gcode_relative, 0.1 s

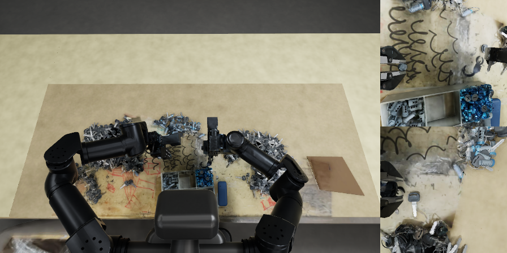R 434 -108 66, 12 0 -99, -1 -100 0, 26. L 406 100 87, -5 -36 -93, -100 -3 7, 12. Camera 24 -17 1225, 43 1 -90, 1 -100 0

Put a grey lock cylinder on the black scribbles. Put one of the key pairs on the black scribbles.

T1 G91 G1 X10.0 Y23.0 Z-2.2 A-0.4 B-0.3 C3.7 S18.7
T2 G91 G1 X8.3 Y-1.9 Z-11.2 A-1.0 B-0.9 C0.0 S5.3
